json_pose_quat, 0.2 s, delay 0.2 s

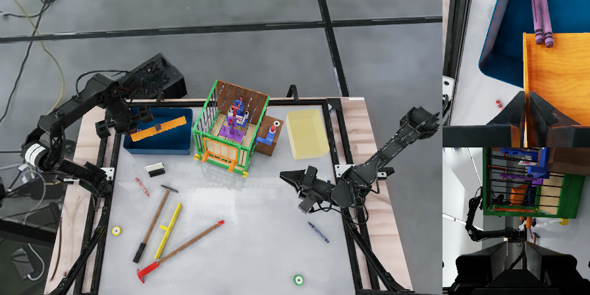R -11 -190 191, 43 89 -15, 1 -17 -98, 26. L 169 329 132, -17 -6 -98, 37 -93 -1, 3. Camera -277 -1 1026, 40 1 -92, -1 -100 -1
{"right": {"position": [-0.011, -0.190, 0.191], "rotation": [0.628, -0.747, 0.137, -0.171], "gripper": 0.026}, "left": {"position": [0.169, 0.329, 0.132], "rotation": [0.014, 0.978, 0.187, -0.091], "gripper": 0.003}}

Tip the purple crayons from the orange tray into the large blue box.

{"left": {"position": [0.146, 0.320, 0.133], "rotation": [-0.050, 0.952, 0.186, 0.239], "gripper": 0.000}}
